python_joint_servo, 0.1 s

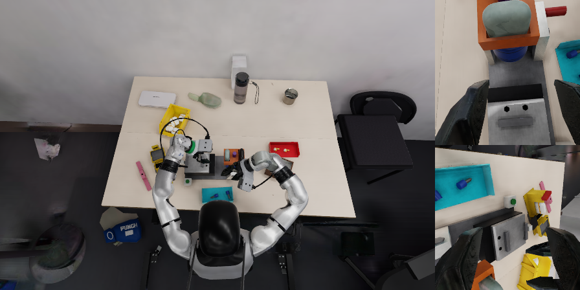R joints -99 -68 72 10 34 -55 70, 245 -39 214, -15 69 -71, 12 72 68, 56. L joints -106 43 -79 50 -49 8 -83, 356 31 174, -6 -68 -73, -99 15 -5, 57. Camera 2 0 1058, 41 0 -91, -4 -100 -2
right.servo_j([-1.736, -1.182, 1.263, 0.182, 0.591, -0.964, 1.220])
right.gripper.move(0.056)
left.servo_j([-1.852, 0.742, -1.385, 0.865, -0.854, 0.148, -1.448])
left.gripper.move(0.057)

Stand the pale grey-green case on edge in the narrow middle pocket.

left.servo_j([-1.869, 0.691, -1.352, 0.874, -0.899, 0.247, -1.398])
left.gripper.move(0.058)
